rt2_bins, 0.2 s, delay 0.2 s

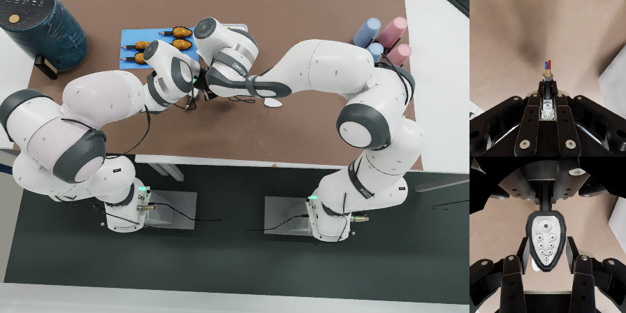R 390 -6 112, 2 -23 -97, 100 7 0, 45. L 384 43 80, 5 -57 -82, 100 8 0, 14. Camera -142 -28 1145, 24 1 -97, 4 -100 0

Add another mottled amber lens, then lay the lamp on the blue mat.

0 152 97 124 129 129 93 89 128 128 128 128 128 128 255
